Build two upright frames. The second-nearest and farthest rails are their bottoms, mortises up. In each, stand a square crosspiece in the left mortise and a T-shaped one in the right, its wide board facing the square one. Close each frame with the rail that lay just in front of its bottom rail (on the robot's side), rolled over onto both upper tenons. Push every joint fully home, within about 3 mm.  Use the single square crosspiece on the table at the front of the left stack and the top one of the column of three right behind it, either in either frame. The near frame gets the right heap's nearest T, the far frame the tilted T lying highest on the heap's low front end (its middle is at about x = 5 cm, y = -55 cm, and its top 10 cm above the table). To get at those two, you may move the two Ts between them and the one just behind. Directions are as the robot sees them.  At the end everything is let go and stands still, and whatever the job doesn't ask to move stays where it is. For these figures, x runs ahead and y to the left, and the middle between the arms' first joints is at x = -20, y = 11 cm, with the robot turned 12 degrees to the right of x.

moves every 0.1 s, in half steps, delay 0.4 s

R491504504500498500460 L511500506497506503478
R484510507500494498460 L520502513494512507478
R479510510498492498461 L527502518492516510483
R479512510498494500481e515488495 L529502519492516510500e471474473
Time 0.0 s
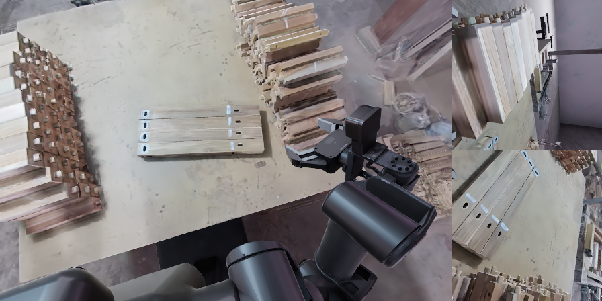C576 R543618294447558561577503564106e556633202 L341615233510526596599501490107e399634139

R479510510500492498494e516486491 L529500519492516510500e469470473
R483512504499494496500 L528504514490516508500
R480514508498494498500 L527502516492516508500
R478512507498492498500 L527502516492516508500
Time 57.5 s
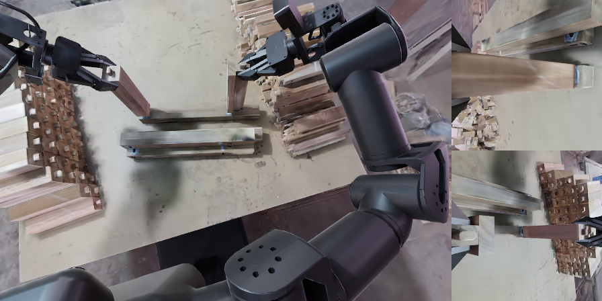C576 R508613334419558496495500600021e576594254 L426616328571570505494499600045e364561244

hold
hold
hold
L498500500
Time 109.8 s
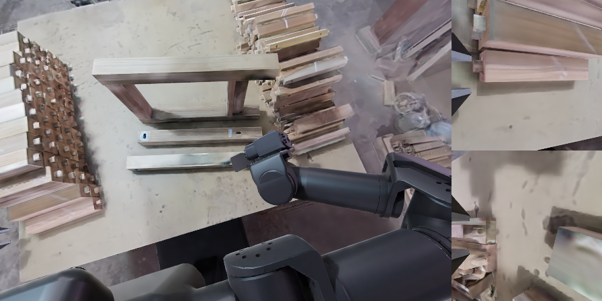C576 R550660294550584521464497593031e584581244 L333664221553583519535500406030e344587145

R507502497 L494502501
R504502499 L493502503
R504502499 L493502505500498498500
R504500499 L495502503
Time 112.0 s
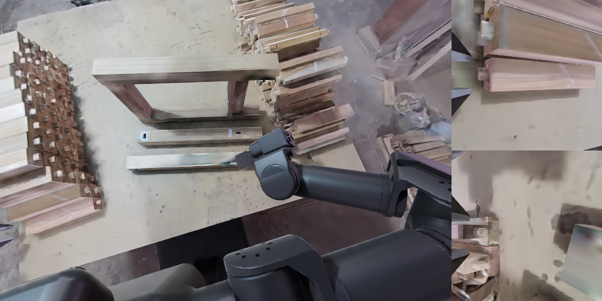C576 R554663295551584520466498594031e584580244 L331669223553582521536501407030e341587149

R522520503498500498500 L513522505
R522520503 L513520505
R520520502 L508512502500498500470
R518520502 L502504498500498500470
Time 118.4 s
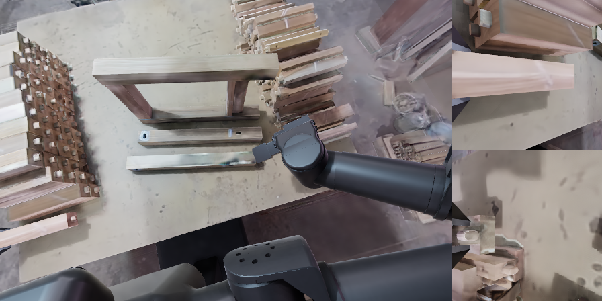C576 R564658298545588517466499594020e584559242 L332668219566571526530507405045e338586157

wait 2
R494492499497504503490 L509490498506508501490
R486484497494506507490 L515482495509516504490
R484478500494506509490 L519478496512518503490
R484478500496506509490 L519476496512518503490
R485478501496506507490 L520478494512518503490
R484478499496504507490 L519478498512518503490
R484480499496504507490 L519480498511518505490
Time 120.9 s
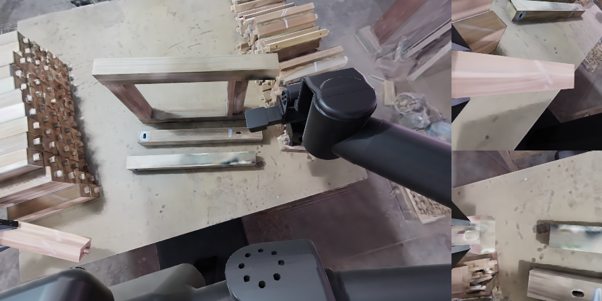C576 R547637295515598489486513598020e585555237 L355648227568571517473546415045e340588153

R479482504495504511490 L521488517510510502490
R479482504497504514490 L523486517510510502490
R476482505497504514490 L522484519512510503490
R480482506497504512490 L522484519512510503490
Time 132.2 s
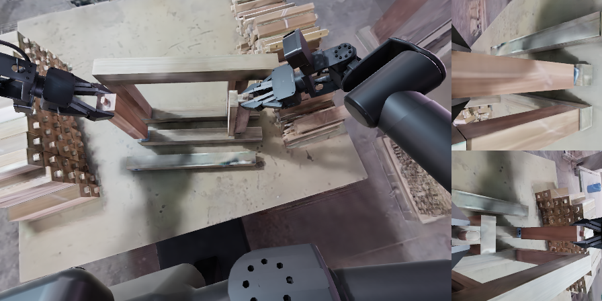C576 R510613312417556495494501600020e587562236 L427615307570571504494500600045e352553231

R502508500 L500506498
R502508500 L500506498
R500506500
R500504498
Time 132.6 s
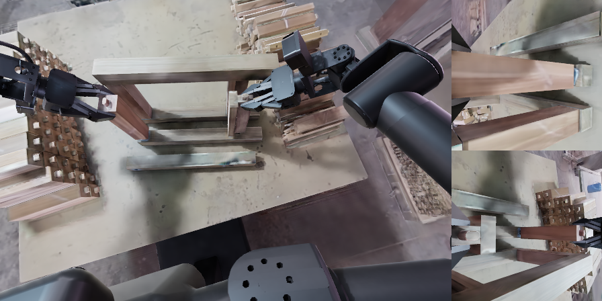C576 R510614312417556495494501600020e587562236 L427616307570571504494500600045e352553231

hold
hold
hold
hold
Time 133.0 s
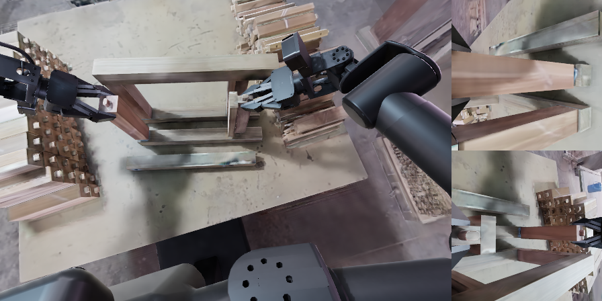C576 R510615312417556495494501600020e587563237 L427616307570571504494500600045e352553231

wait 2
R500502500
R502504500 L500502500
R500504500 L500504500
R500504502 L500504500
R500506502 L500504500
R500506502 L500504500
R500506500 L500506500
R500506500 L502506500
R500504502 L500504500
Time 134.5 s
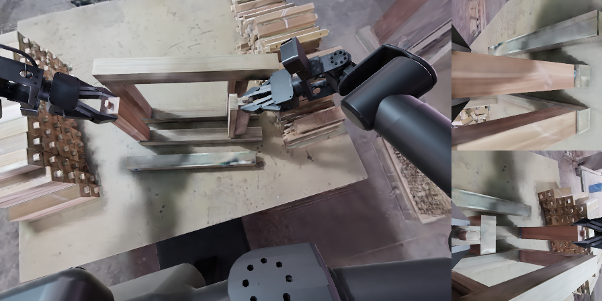C576 R510616311417556495494501600020e587563237 L427618306570571504494500600045e352554232

R500506500 L502506500
R500506500 L500506500
R500504502
R500506502 L500504500
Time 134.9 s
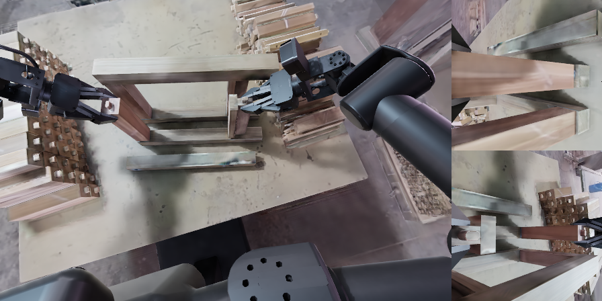C576 R510617311417556495494501600020e587563237 L427619306570571504494500600045e352554232

R500506502
R500506502 L500504500
R500506502 L500504500
R500506500 L500506500
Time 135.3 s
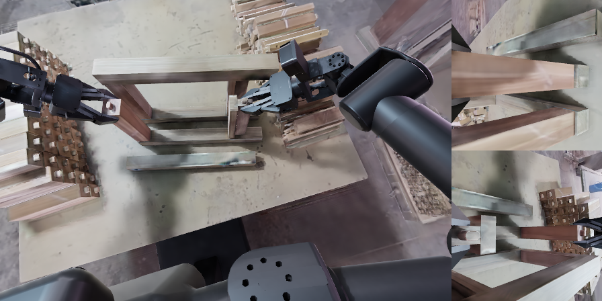C576 R510618311417556495494501600020e587563237 L427620306570571504494500600045e352555232

R500506500 L500506500
R500506502
R500504502
R500504500
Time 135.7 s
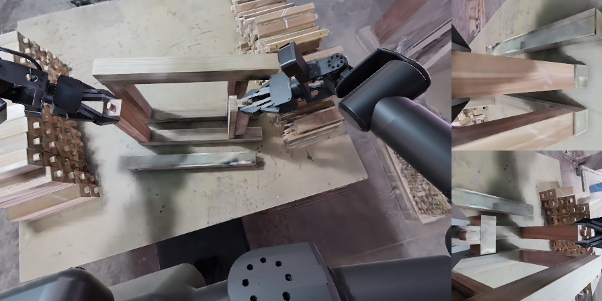C576 R510619311417556495494501600020e586564237 L427621306570571504494500600045e352555232

R500504500500500500521 L500502500500500500516
R500504500500500500521 L500502500500500500516
R500504500500500500518 L500502500500500500514
R500502500500500500505 L500502500500500500505
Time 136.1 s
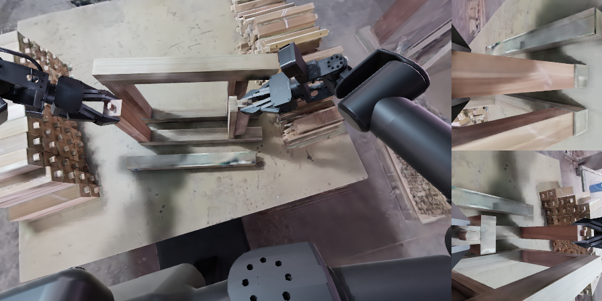C576 R510619311417556495494501600020e586564238 L427621306570571504494500600045e352555232

hold
hold
hold
hold
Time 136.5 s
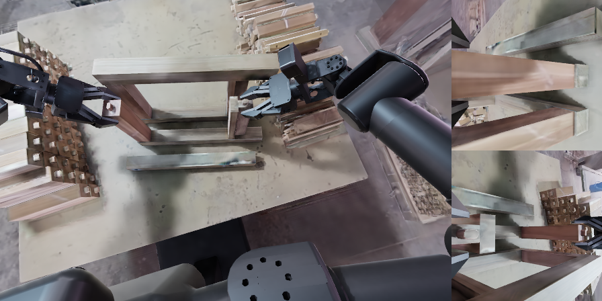C576 R510620312417556495494500600039e586564238 L428621306570571504495500600059e352555232

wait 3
R510494500500500500506 L490498500
R520486502500500500506 L480494500
R526482504 L471492502
R526480504 L473490502
R527484500 L475490501
R528490496 L475490501
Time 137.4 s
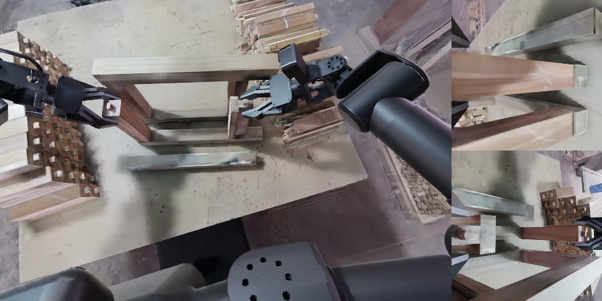C576 R511619311417556495494501600042e586564237 L427621306570571504495500600060e352556232

R526502491500502500517 L477490501
R523508487498502498517 L479492502
R518516483498502498512 L481492502
R514518483 L481492502
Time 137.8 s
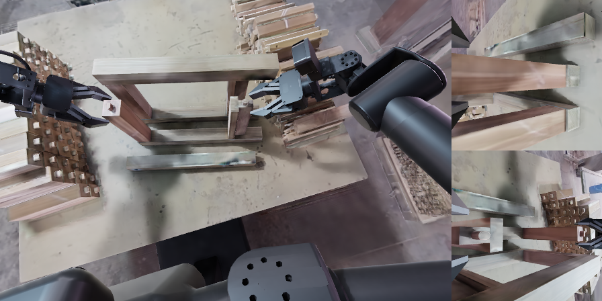C576 R516617311417556495494501600045e587562236 L422620306570571504495500600060e350555230

R514522481 L484492500
R514522483498502498500 L484494500
R512522482 L485494501
R508522481 L487494501
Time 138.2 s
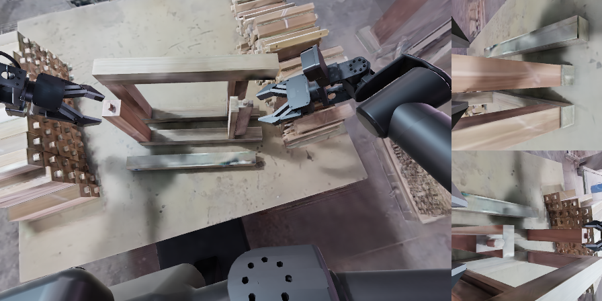C576 R520619309418556495495501600061e587560233 L418619306570571504495500600060e349555228

R508522481500502498500 L490494500
R508522481 L490496500
R504520480499502496500 L490496500
R500522480 L491496502
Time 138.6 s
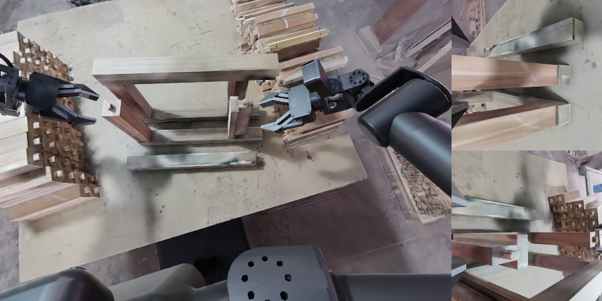C576 R522623305418557496496501600062e587558232 L415618306570571504495500600060e348555227

R498522479 L491494502
R500522480 L492494500
R496520481498500498500 L492496500
R492520482 L494496501
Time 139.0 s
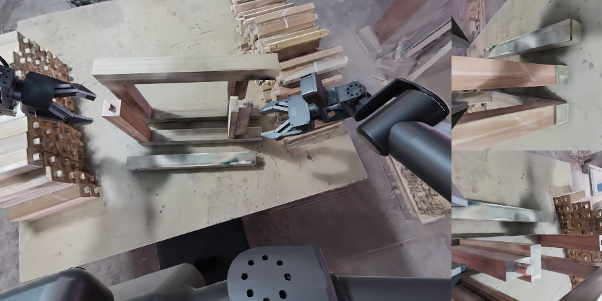C576 R523628302419559497497501600062e587557230 L413617306570571504495500600060e348555226

R490520481 L494496501
R492520482498502498500 L494496501
R488518481 L494496501
R486518481 L494496501
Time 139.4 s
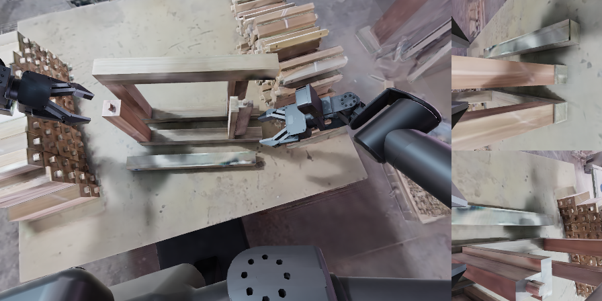C576 R523632299420559497497501600062e587557230 L412617306570571504495500600060e347555226

R483518482498500498500 L494496501
R483516482 L494496501
R481516484498500498500 L496498499
R483518484
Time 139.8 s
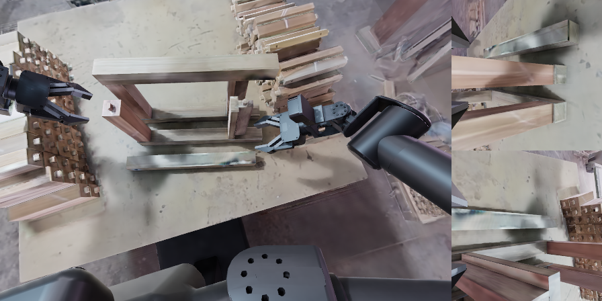C576 R520636295420560497498502600062e587557229 L411617306570571504495500600060e347555226

R481516484
R479518483497500497500
R479518483
R479514485
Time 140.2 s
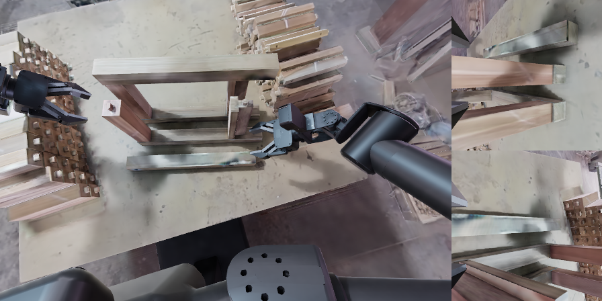C576 R517640292421562497498502600062e587557230 L411616306570571504495500600060e347555225

R480516487
R478516489498500498500
R476516489
R474514490
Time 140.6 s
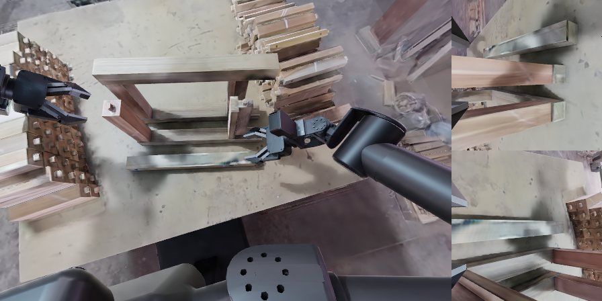C576 R513644289422563497498503600062e587557230 L411616306570571504494500600060e347555225

R476516489500498498500
R478516489
R475514492
R475514494500498498500
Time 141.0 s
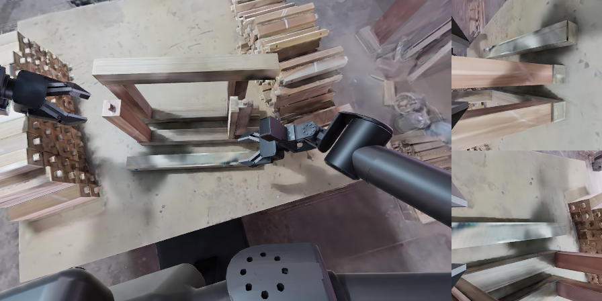C576 R509647287423564497499504600062e587559232 L411616306570571504494500600060e347555225

R473512494
R472512496500500498500
R472514496
R475512494500498498500
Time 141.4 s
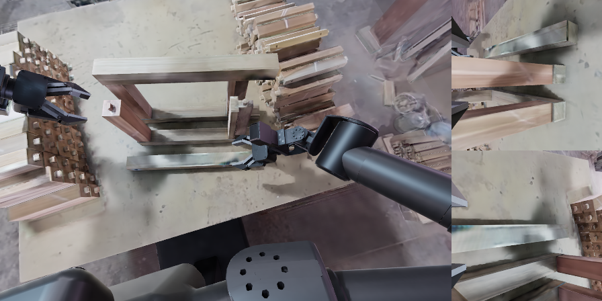C576 R504651285424565496498504600062e587562234 L411616306570571504494500600060e347555225

R474510496
R473510500502498498500
R471510500
R471510500500498498500
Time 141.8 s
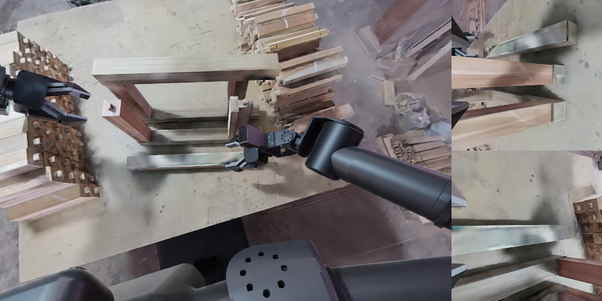C576 R499654285425566496498504600062e587565236 L411616306570571504494500600060e347555225

R471512502501498496500
R471510504
R471506502502498498500
R473506502
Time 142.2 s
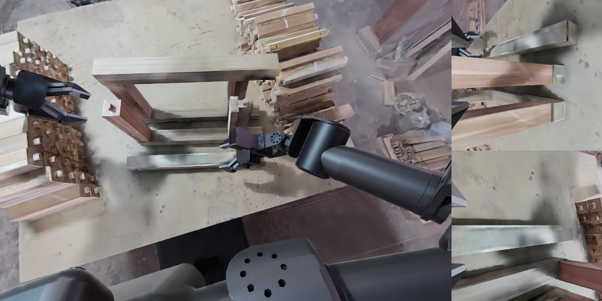C576 R494657284426567496497503600062e586568239 L411616306570571504494500600060e347555225

R473506502
R477506503502498498500
R481506504
R481502504
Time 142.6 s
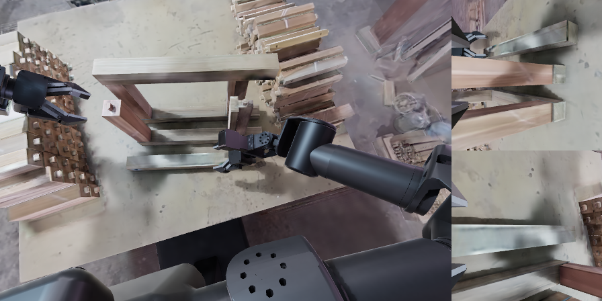C576 R489660284428569495496503600062e585573242 L411616306570571504494500600060e347555225

R483502504
R485502505502500498500
R487502505
R487500503
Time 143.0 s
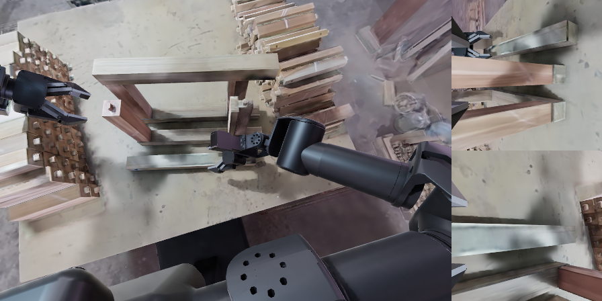C576 R485661284429570495495502600062e584576244 L411616306570571504494500600060e347555225

R489500504
R489500504502498498500
R491500504
R489498504
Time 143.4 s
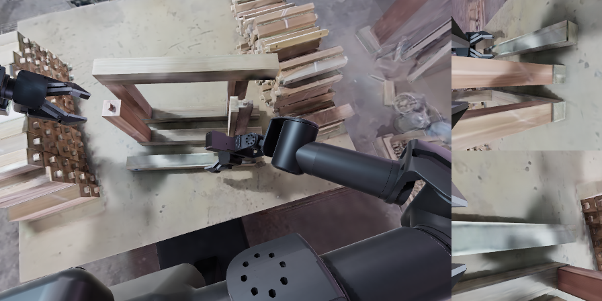C576 R483663285429570495495502600062e583579246 L411616306570571504494500600060e347555225

R491500502
R493500503
R495500503
R495500503
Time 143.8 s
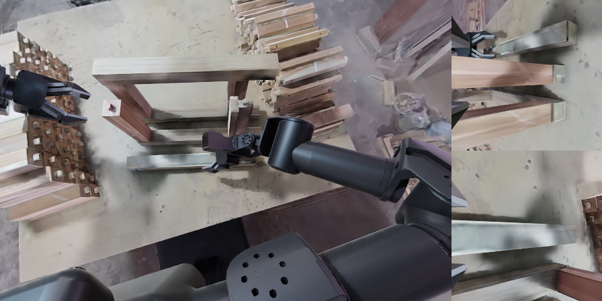C576 R481663285430571495495502600062e583580247 L411616306570571504494500600060e347555225

R495500505
R495500505
R495500505
R495500505
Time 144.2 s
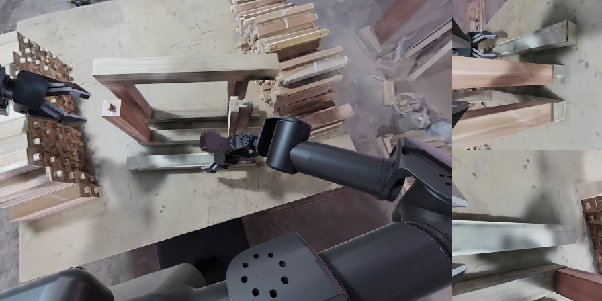C576 R480664285430571495494501600062e582581248 L411616306570571504494500600060e347555225

R495500505502500498500
R495498505
R493496503
R493498503
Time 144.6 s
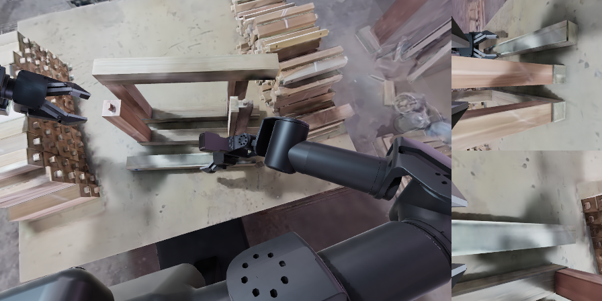C576 R479664285430571495494502600062e582582248 L411616306570571504494500600060e347555225

R493498503
R497498503
R499498504
R499496504
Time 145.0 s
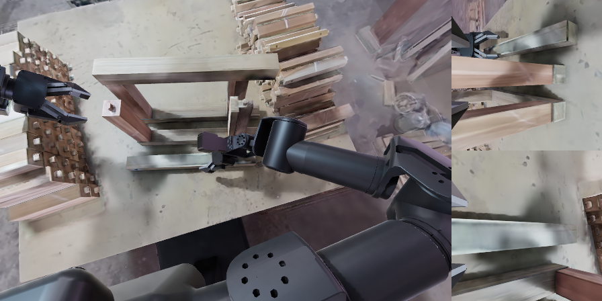C576 R478665285430571495494501600062e581583249 L411616306570571504494500600060e347555225

R499496504
R499496504
hold
hold
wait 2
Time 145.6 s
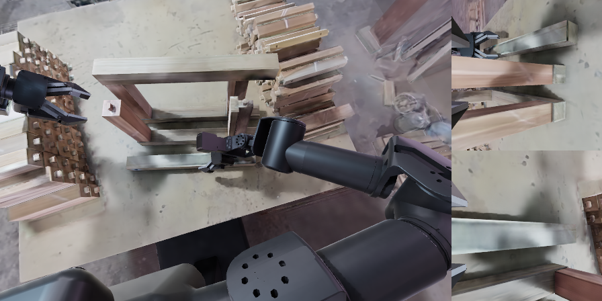C576 R477665285430571495494501600062e581584249 L411616306570571504494500600060e347555225

R492508498
R486514499
R482518496
R484522497
R482522496
R482522496
R483522494
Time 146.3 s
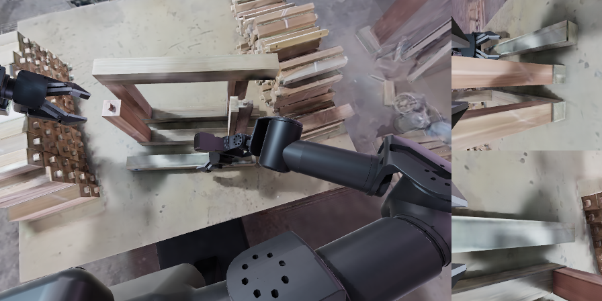C576 R475666285430571496494500600062e580585250 L411616306570571504494500600060e347555225

R485522495
R485522495
R482522496
R482522496
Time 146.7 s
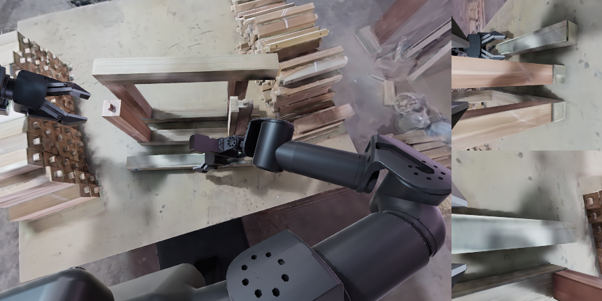C576 R472669285430571496494500600062e578590252 L411616306570571504494500600060e347555225

R484520497
R491514496
R497508495500500498460
R501506496500500498460
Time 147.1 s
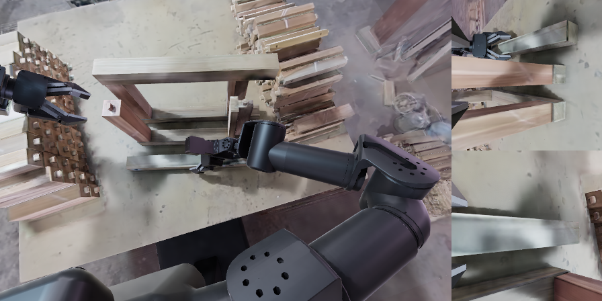C576 R468673285430571496494500600062e576593254 L411616306570571504494500600060e347555225

R501504496500498500460
R500504498500500500460
R500504498500500500460
R500504498498500500460
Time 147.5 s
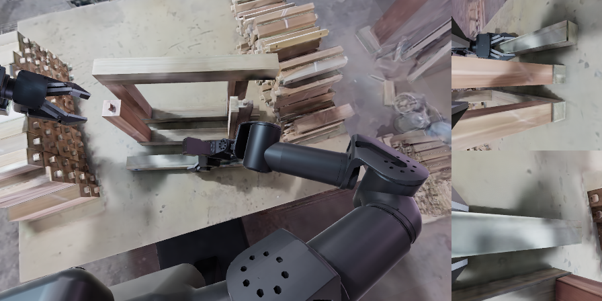C576 R466675285430572496494500600048e575595255 L411616306570571504494500600060e347555225

R502504498
R502504498
R502484498
R502464498
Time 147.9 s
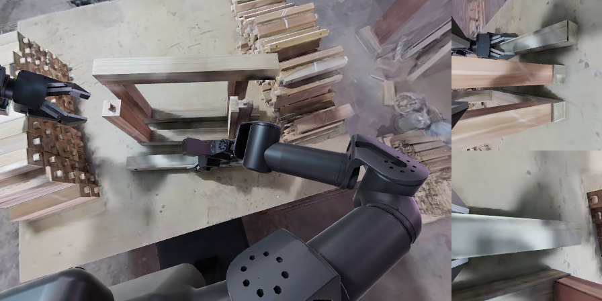C576 R466675285430571496494500600046e575595255 L411616306570571504494500600060e347555225

R498446502
R492438507
R493458505
R495480503
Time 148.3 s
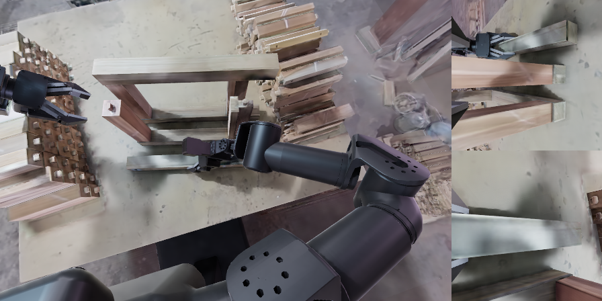C576 R467674284431572495494502600046e575595255 L411616306570571504494500600060e347555225

R496490501
R496490501
R496490501
R496490501
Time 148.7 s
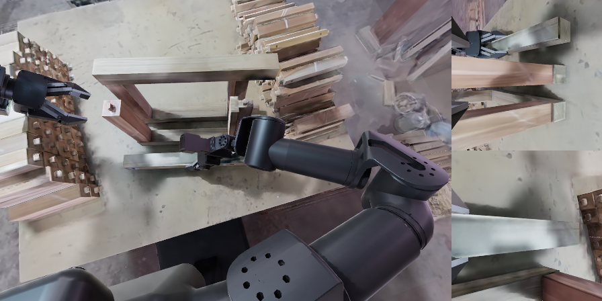C576 R467666284431572495494501600045e576591254 L411616306570571504494500600060e347555225

R496492501
R498496502
hold
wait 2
R508474502516498503490
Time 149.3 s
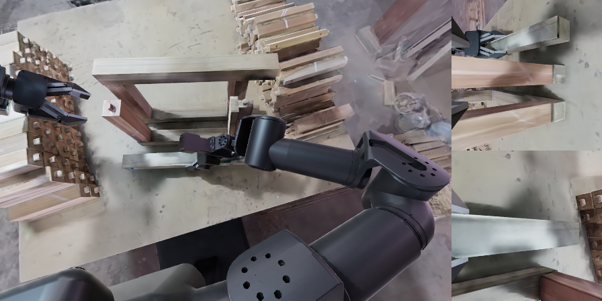C576 R467666284431572495494501600045e577590254 L411616306570571504494500600060e347555225

R514450503532498505490
R519440498536496506490
R520442494536494506490
R521442496536496506490
R521442496536496506490
R519444496536496506490
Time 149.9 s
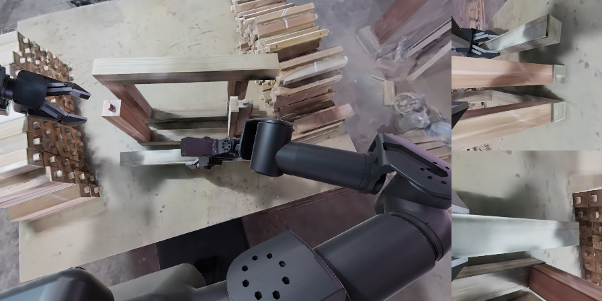C576 R468658286428570505493486599045e580585251 L411616306570571504495500600060e347555225

R521446496534498503490
R521444496534496503490
R519442498534496505490
R521444498534498505490
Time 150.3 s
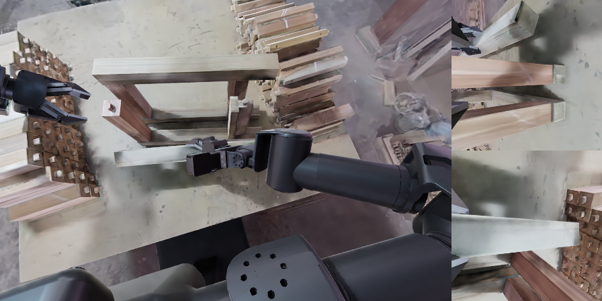C576 R472645286425562521491459591045e585573243 L411616306570571504495500600060e347555225

R521444498536496506490
R520442500536496506490e493438466
R521442505536498506490e490440469
R520448504536498504490
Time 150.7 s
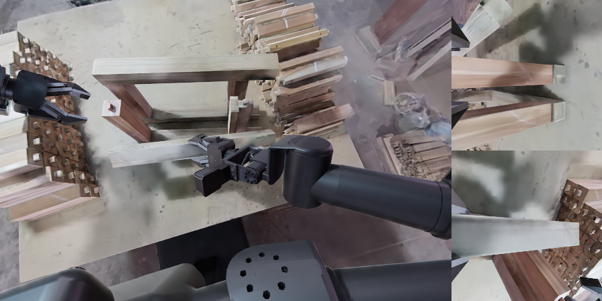C576 R476632286422552533491437577045e587561235 L411616306570571504495500600060e347555225

R517450506536498504490
R514450511536500504490
R513450517536500504490
R509450523536502504490
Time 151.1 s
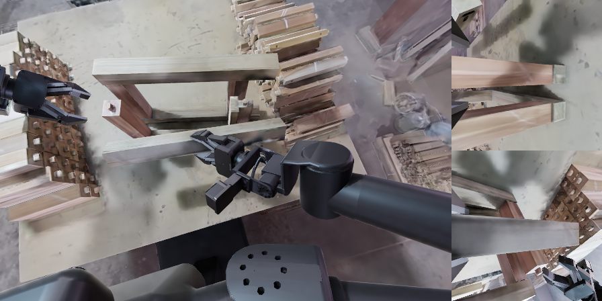C576 R479620286418538543492419558045e586550227 L411616306570571504495500600060e347555225

R507452524536502504490
R503462525530504503490
R498470526524504503490
R494476525520504504490
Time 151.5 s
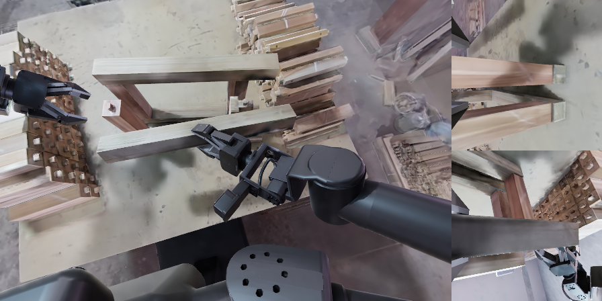C576 R482609288417524550494406535045e585545222 L411616306570571504495500600060e347555225

R492482525516504503490
R490486526512506503490
R486488526511506505490
R484488525509506504490
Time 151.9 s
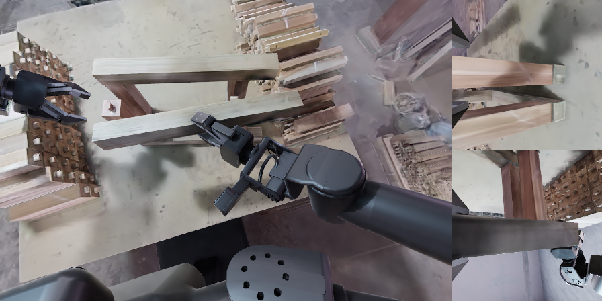C576 R482602293418512555496401516045e585546222 L411616306570571504495500600060e347555225

R487490522507506504490
R493492513506504501490
R491494512506502501490
R490494516506504501490
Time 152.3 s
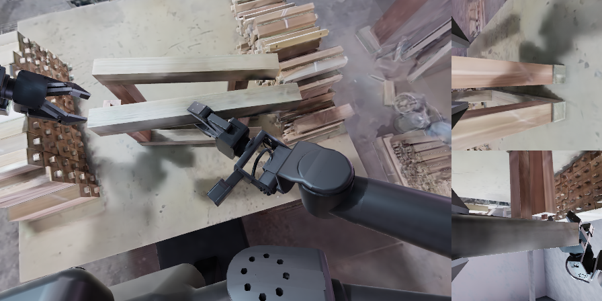C576 R480600298420507560498400509045e586551226 L411616306570571504495500600060e347555225

R490494518505504503490
R490494516505504503490
R493496515
R495496515504504501490
